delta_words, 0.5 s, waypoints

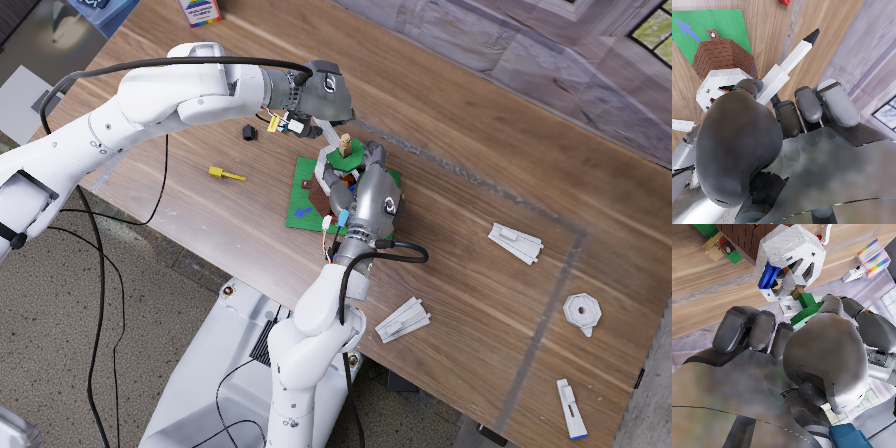R 19 696 272, -37 65 67, -87 1 -49, 59, tips -43 -134 239, -43 -208 241, -13 -152 139, 9 -147 136, 26 -157 126. L -18 709 343, -5 99 15, 85 -4 53, 13, tips -32 147 234, -33 169 234, -12 143 142, 9 141 144, 23 151 131. Camera 956, 0 97 23, 100 0 0

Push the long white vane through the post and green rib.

R right 0 tipaway 0 close 43t500500500i500500500 L right 2 up 1 near 4 tipaway 0 close 13t500500500i500500500m500500500
